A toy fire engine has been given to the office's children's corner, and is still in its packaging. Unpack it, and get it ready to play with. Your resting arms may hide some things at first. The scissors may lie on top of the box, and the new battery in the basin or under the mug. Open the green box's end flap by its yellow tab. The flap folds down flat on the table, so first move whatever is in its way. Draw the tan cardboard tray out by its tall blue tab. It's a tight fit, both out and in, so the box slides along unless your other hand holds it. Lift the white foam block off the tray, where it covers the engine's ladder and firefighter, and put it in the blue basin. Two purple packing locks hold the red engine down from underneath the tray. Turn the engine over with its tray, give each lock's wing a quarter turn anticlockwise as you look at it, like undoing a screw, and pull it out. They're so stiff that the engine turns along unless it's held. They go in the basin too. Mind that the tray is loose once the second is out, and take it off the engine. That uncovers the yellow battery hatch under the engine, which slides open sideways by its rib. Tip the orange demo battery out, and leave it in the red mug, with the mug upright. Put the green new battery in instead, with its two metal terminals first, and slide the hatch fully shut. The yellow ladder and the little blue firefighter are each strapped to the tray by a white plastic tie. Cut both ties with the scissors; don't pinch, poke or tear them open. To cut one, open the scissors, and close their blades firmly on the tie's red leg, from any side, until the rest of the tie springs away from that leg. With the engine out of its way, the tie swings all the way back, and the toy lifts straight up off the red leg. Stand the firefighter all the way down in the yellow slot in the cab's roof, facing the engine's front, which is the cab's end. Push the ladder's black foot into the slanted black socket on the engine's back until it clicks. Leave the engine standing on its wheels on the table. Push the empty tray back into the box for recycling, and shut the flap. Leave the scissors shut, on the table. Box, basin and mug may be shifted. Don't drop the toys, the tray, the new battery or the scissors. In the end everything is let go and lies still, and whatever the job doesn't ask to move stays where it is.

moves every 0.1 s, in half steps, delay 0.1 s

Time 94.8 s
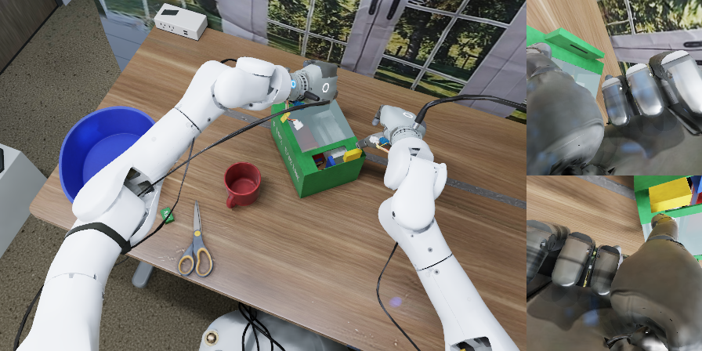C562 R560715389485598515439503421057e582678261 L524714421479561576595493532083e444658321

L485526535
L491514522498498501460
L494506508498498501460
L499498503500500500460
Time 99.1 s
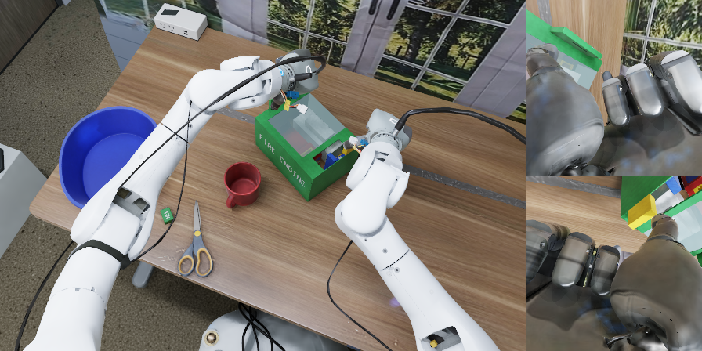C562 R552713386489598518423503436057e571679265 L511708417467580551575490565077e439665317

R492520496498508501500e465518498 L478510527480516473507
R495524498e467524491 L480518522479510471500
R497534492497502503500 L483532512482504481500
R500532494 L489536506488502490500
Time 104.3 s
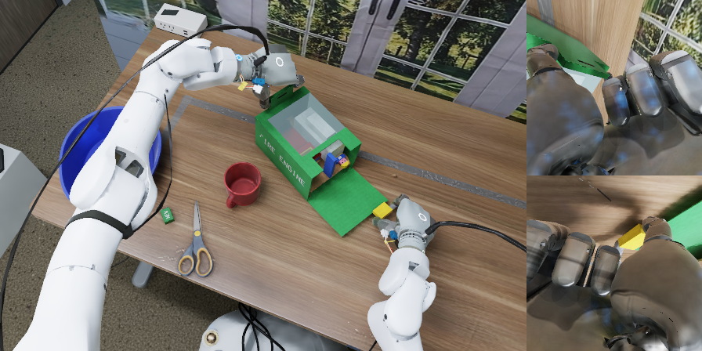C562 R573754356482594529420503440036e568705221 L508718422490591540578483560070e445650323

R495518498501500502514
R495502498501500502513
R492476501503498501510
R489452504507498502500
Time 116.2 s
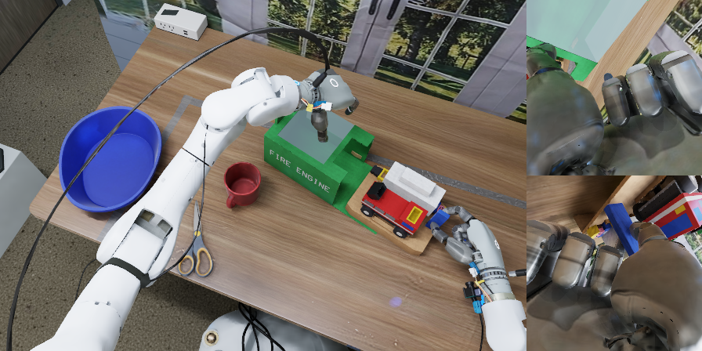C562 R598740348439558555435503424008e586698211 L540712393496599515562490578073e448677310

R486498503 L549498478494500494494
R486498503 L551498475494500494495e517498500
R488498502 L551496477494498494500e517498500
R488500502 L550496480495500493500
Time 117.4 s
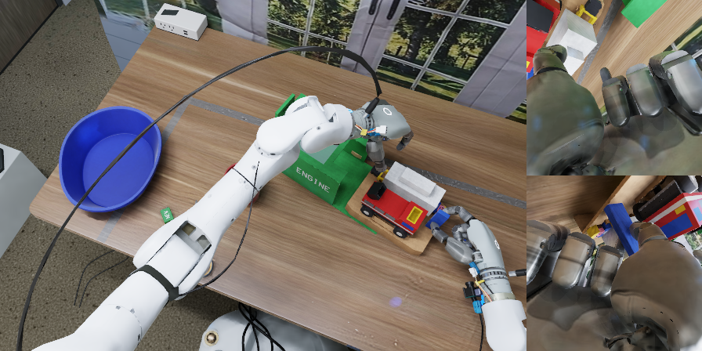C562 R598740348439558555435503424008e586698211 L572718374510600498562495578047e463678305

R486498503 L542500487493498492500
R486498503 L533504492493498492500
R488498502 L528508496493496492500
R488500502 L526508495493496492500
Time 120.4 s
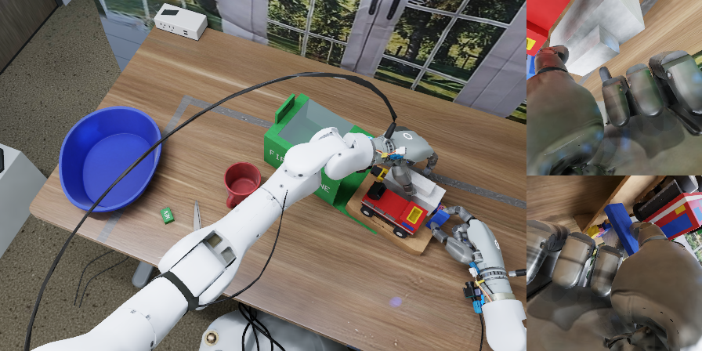C562 R598740348439558555435503424008e586698211 L587731368522597488558497581047e473677302

R488498502 L501500508500496500460
R486498503 L500492511502496499476
R486498503 L500492511502496499476
R488500502 L500492511500498500476
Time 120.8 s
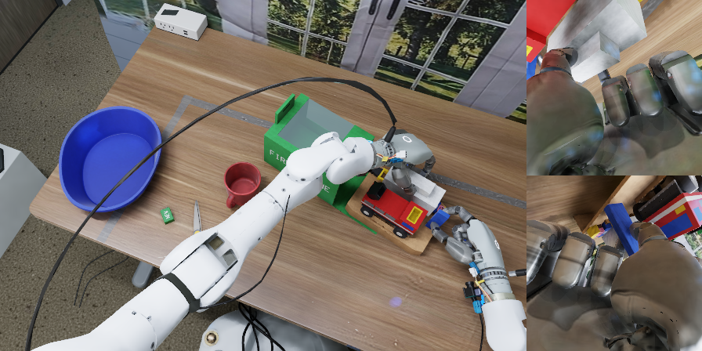C562 R598740348439558555435503424008e586698211 L587732367522597488557497582027e473678301

R488500502 L500462511
R486498503 L498434511
R486498503 L501412515
R488498502 L502408516502496495490
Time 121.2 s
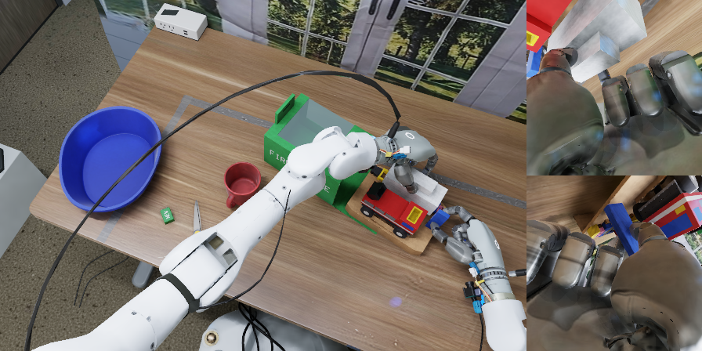C562 R598740348439558555435503424008e586698211 L587724367520597487558499582027e473678301

R488500502 L501440515
R488498502 L501470515
R486498503 L498488511
R486498503 L498488511
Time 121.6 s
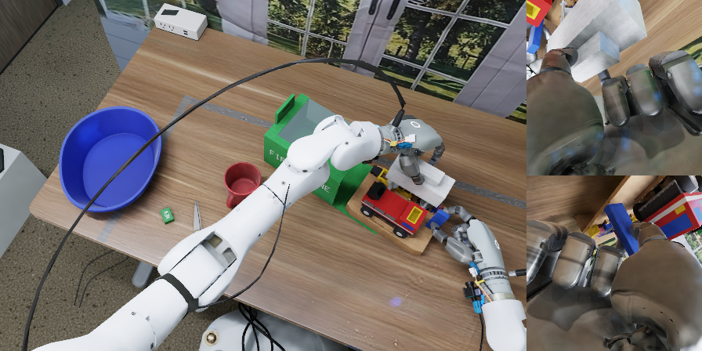C562 R598740348439558555435503424008e586698211 L587718367521597488557498582028e472678301

R488500502 L498488513
R488500502 L498486513
R488498502 L498486513
R486498503 L498486513
R486498503 L498486513
R488500502 L498486513
R488500502 L500490511
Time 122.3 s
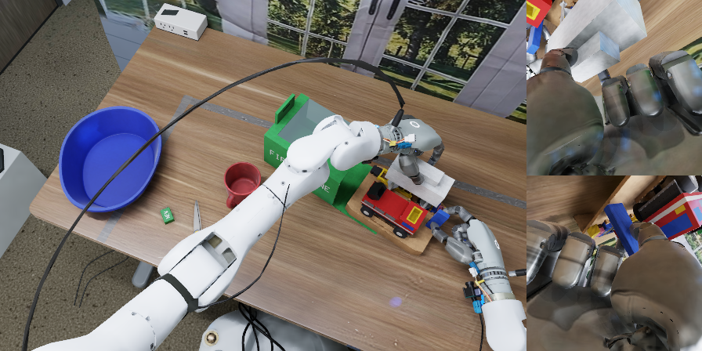C562 R598740348439558555435503424008e586698211 L587718368521597488557498582028e472678301

R488498502 L500492506
R486498503 L499496504
R486498503 L499498503
R488500502 L501498502
R488500502 L501496502
R488498502
R486498503
R486498503
R488500502
R488500502 L477482506502498499490
R488498502 L452464509
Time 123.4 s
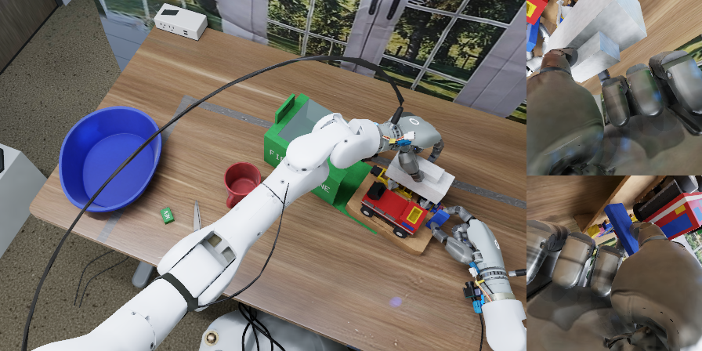C562 R598740348439558555435503424008e586698211 L585715368522597488556497583028e471679301

R486498503 L439458513503494497490
R486498503 L458474509503496497490
R488500502 L456480503501496497490
R488500502 L444476503502494499490
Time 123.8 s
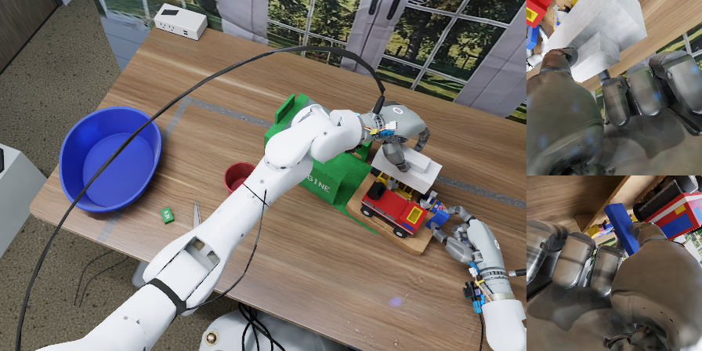C562 R598740348439558555435503424008e586698211 L575708370523597491554495584028e464684300

R488498502 L432470512502492499490
R486498503 L454480508
R487478498504494494495 L453486506501496497490
R485458493506492487495 L440488505501494497490
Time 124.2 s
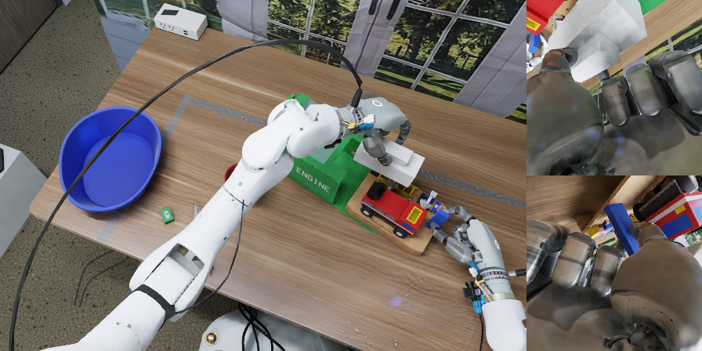C562 R598740348440558554435504424008e587697210 L565703372524597492551494586028e458688298

R485444493507490485495 L426486512502492499490
R484454497507492491495 L450492507502494499490
R484454497511492490495 L451494507502494499490
R481452494511492483495 L438498505500492500490e454514489
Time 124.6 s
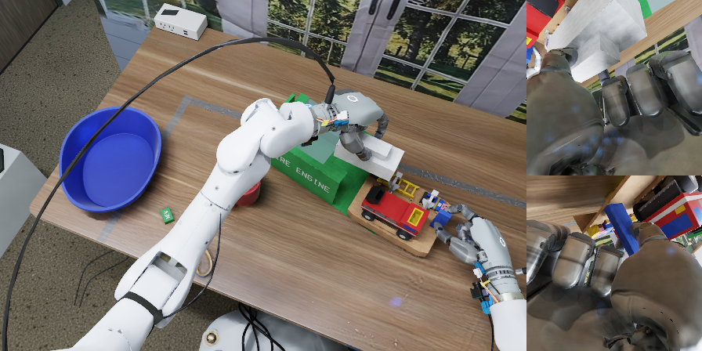C562 R597734346443563553440512421008e589696206 L554701373525597495547492588028e451691296

R480444492512490481495 L423496511500490500490e445516488
R482452498512492487495 L447500506500494500490
R480454497512494487495 L451502505500494500490
R476450494512494481495 L436504506500492500490
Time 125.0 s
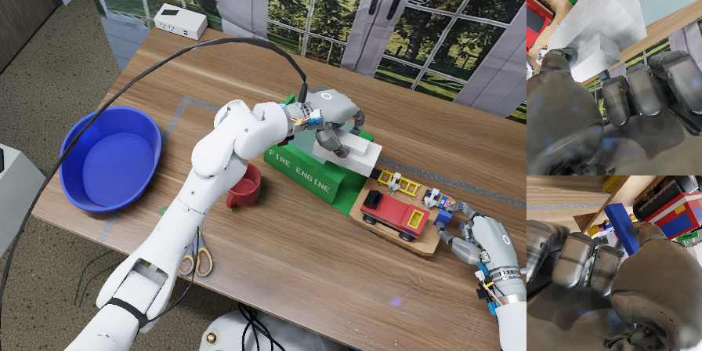C562 R595727344450567554445524420008e591694202 L542700375526597496543492590028e443694294

R474442492513492478495 L423506511500490500490
R480454497510494488495 L447506506500492500490
R475456496510494488495 L449506506498492501490
R472452493513494483495 L436508506498492501490
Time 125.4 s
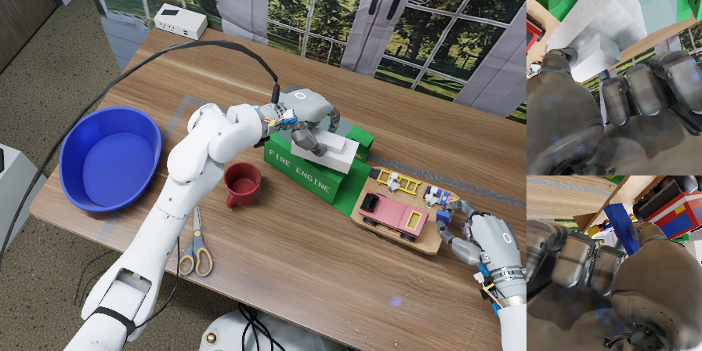C562 R593721342457571556452534419008e592692198 L530700376526596497538492592028e436696291

R468442493514494480495 L421510511500490500490e445504484
R473456497510496488495 L445508507501494502490e455500488
R471458496510496488495 L447510506499494503490
R468456493512496481495 L440508505498492501490
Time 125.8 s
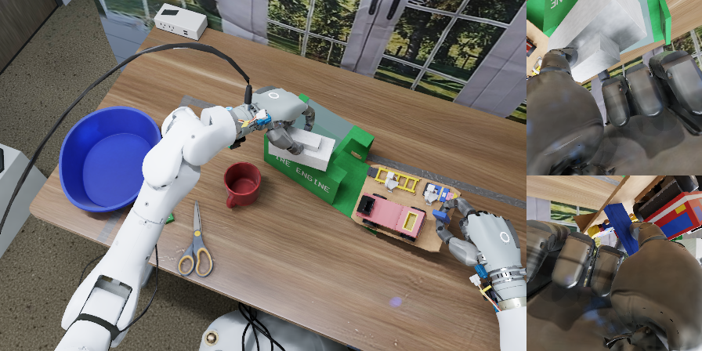C562 R590714340465573559459545421008e593690194 L518701377526596498533493594028e429696288

R462446490514494480495 L423512511499490503490
R468456494510494488495 L447508506500494500490
R468460494512496487495 L447508506500494500490
R463456492514496480495 L436510506498492501490
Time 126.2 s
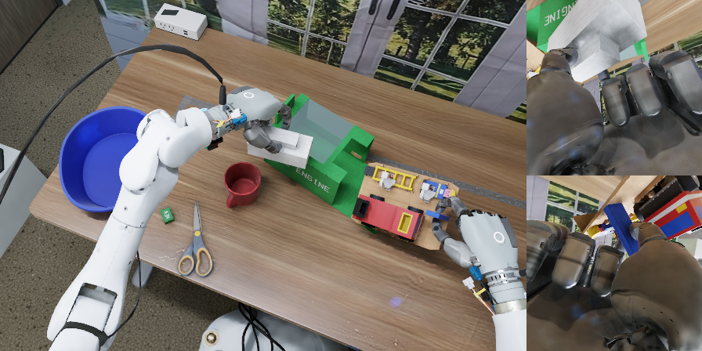C562 R586708339475573563467555423008e593689190 L506702379526596499528493596028e423696285

R454450491514494480495 L423512511499490503490e450494480
R466460495510496488495 L451508505e462492488
R466462493510496488495 L449508506501494502490
R458460490512496481495 L441508506498494501490
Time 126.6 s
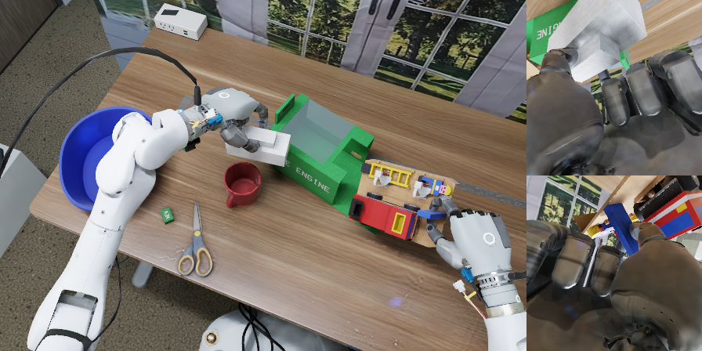C562 R581703337483573567476563426008e593688187 L495703380526597500524494597028e416696282

R449454489514494480495 L429510510499492503490
R447454487515492478495e503490484 L428512511499490503490
R445456488517492475495e503490484 L423514511498490501490
R449462489514494480495 L436512510498492501490
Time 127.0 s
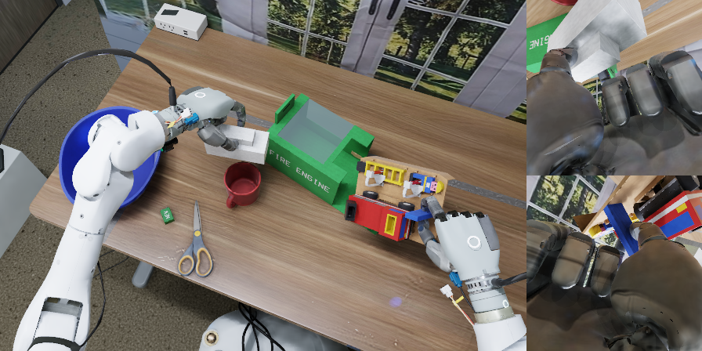C562 R573696335495568573491572431008e593687184 L481704382525597501518494598028e411695279

R442466487514492480495 L434512511499492503490
R437466484517490475495 L429512510498492501490
R445470488513490483495 L442512510498494501490e471488489
R444474486513490483495 L440512511496494501490e471486491
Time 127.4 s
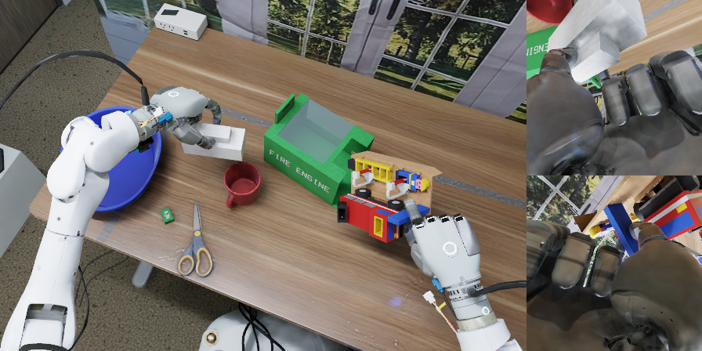C562 R564691332502562578506578438008e593686181 L469705385525597502513495599028e406694276

R437474484518488472495 L433512509497492503490
R447478487513490483495 L448512508499494503490
R448482485512488485495 L451510507498494501490
R441484483517486475495 L439512509498494501490
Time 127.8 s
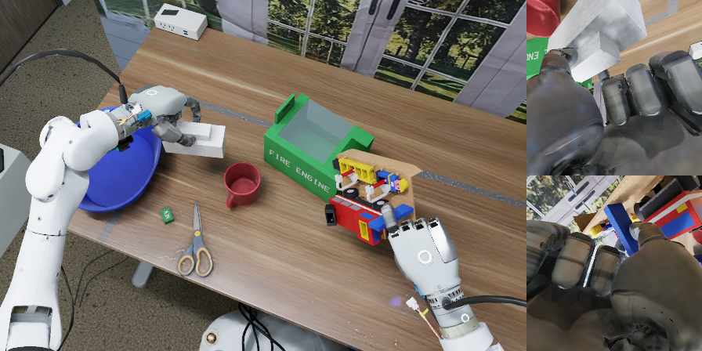C562 R556689330508555583523581445008e594685180 L460706386524597502510496599028e402692275

R429486479518480472495 L428512513498492501490
R429490479517480475495 L430512512498492501490
R434496481518478474495 L434514511498492501490
R434498481518476474495 L435514513498494501490
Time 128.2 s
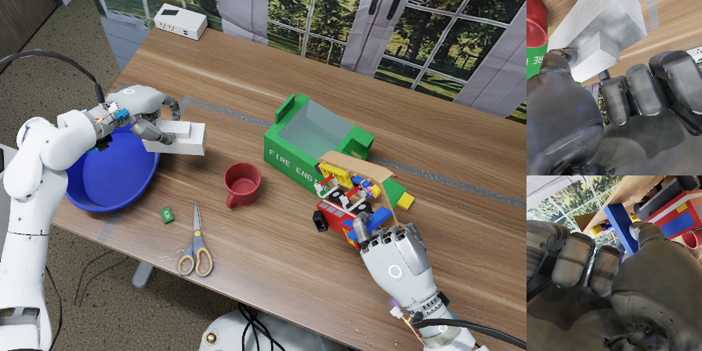C562 R544689326507542590547579460008e595683181 L447707388523597502505496600028e399690274

R441504483518476474495 L436514512496494501490e478482497
R443510482517476475495 L435514513496492501490
R447514483517476475495 L436516512499492503490
R450516484517474475495 L438520512498494501490
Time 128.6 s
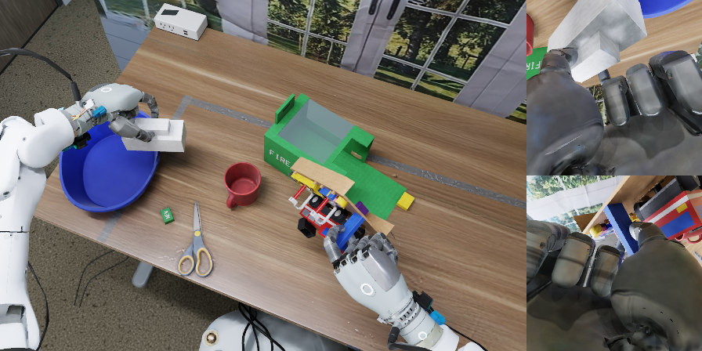C562 R533692322499530595567571478008e598682184 L435709391523597502501498600028e396687274

R455518486517474477495 L438522512498494501490
R457520488517472477495 L437522514498494501490
R461524486515472478495 L442524515498494501490
R464524488515472478495 L442526515497494499490
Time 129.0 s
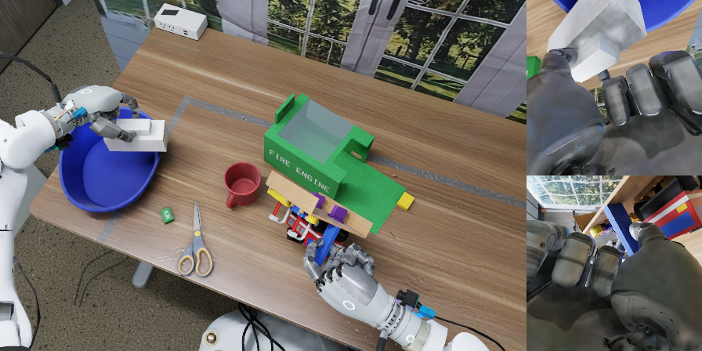C562 R526698319485521597582558500008e600681189 L424713393522597502497499600028e394684275

R467526491516472479495 L446532515499494498490
R469526492516472479495 L447536517500494500490
R474528492516472479495 L452542515498494501490
R474528492516472479495 L458546513497494499490
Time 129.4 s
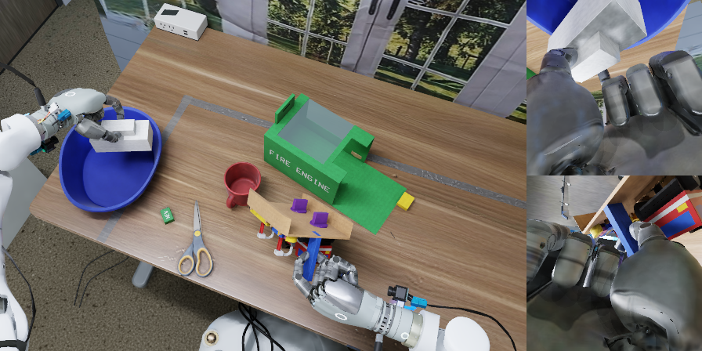C562 R521706316469515594588541523008e602682197 L413719397523597503493499600028e393682277

R477530495516472479495e515492554 L468554511
R479530495516470479495e519486559 L472558512499496498490
R483530495514472480495 L482556509
R484524497512476485495 L489550506
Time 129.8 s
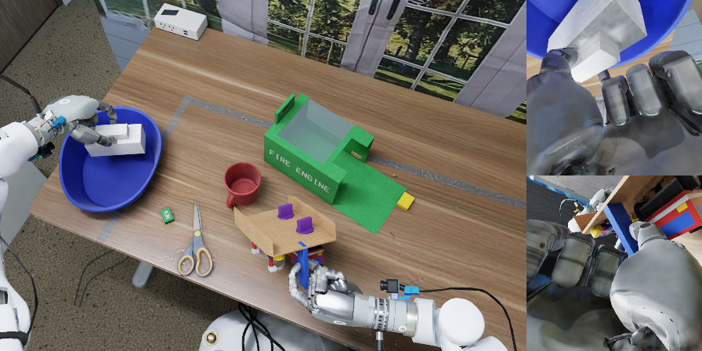C562 R518714314452512587587523544008e604681205 L408730399524597504490498600028e394681280

R485516501511482490495 L495540504
R490504501507490495495e518478532 L497522503
R492502501505492496495e522470532 L498518501
R491508499506488492495 L499520503
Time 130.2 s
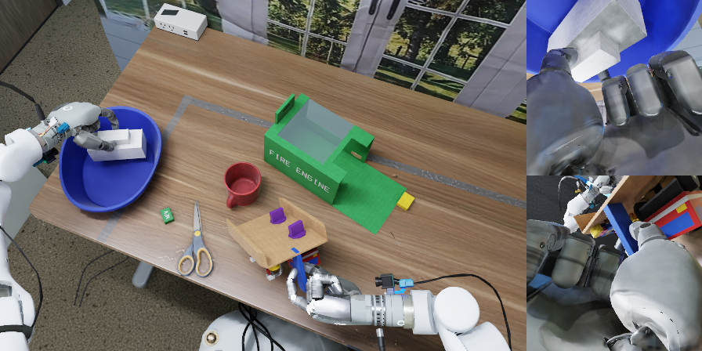C562 R517717314446511583584515553008e605680211 L407735400524597504490498600028e395680283

R489508498504488494495 L498524501497500499490
R489502500505492496495 L498520501
R490500501505492496495e512478528 L498516501
R490500501503492497495e516474533 L498516501
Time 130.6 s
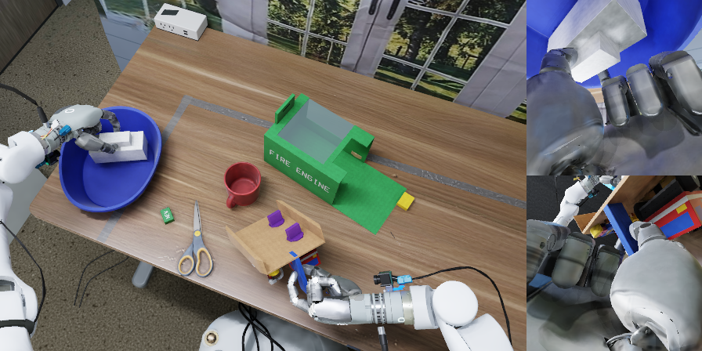C562 R517720313441511580581510558008e606677215 L407738401525597503490499600028e396679285

R492504501505492496495 L500518500
R491502499504494499495 L500514500
R489496500e505488515 L499508498
R491492503e507488513 L499504498
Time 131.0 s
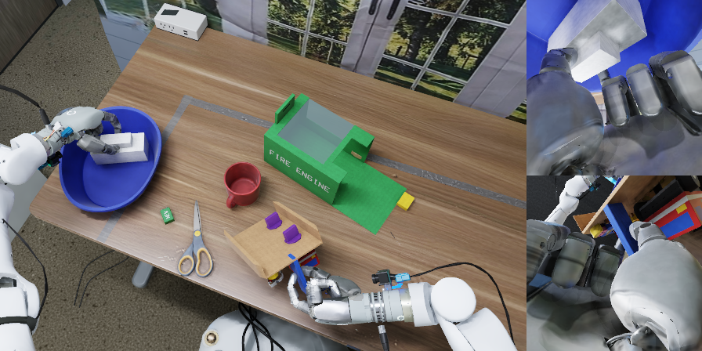C562 R517721313439511578579507561008e608675218 L407740401525597503490499600027e397679286

R492492503
R492494501
R492492501
R492492503
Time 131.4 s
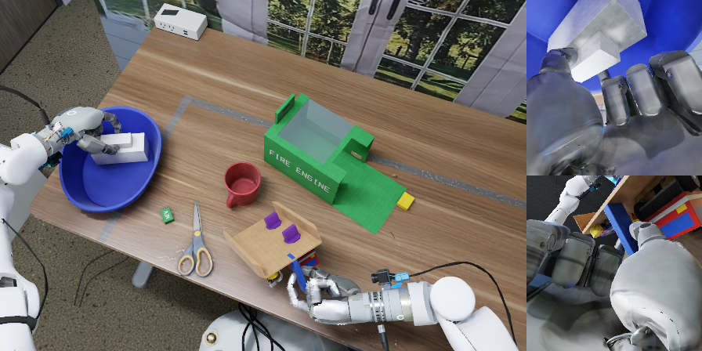C562 R517721313439511578579507561008e608673219 L407741401525597503490500600027e397679286

R492492503
R492492501
R492490501
R492490501
R492490501
R490490501
R490490501
R492494501
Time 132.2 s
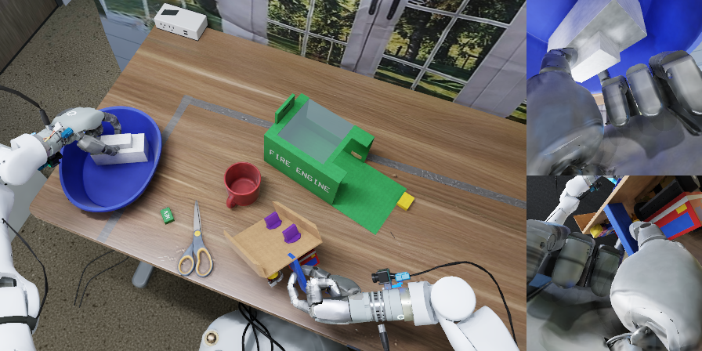C562 R517721313439511578579506561008e609673218 L407741401524597503490500600027e397679286

R492494501
R492494501
R494494500
R494494500
R491494499506512494495 L500500500502498499520
R489494498512524487495 L500500500502498499520
R483498489508506493495 L504472499503504501516
R481502488504486499495 L509442497503508503500
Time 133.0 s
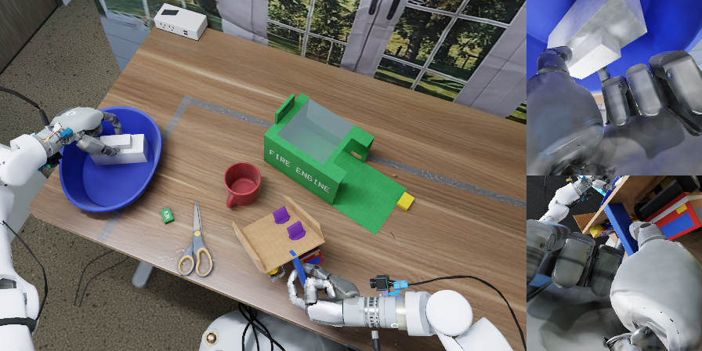C562 R516721313446511584584498554008e610671216 L407740400524597503491499600041e396679285

R492504501501486497495e501496532 L508434499505508502500
R500514506499478496495e498494554 L519446493511518507500
R499520503497466497495 L532458482515528514500
R507532502497480499495 L545466477518534515500
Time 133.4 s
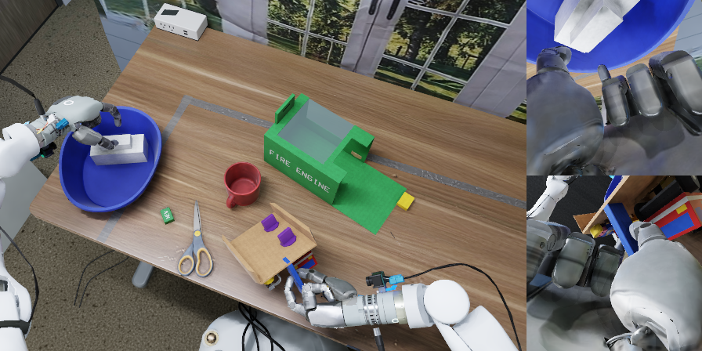C562 R515724311432512573573498568008e610671221 L411727399520598508503491600041e394678284

R516536498 L551474475518534515500
R519536481e507486502 L556482473518532515494
R523538470e512480498 L560484472519532512494
R530548466 L564490466519534512500
